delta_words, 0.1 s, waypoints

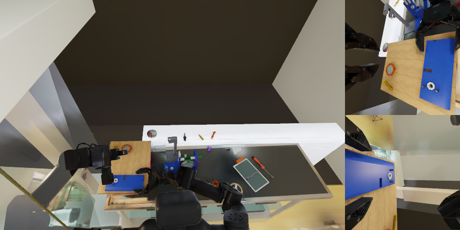R -224 1041 416, -97 26 0, 0 0 100, 103. L -271 866 512, 15 81 57, -98 20 -4, 31. Camera 1179, 1 73 68, 100 -2 0

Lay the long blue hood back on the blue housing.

R left 16 down 6 near 2 tipaway 0 close 1 L near 1 tipaway 0 open 1
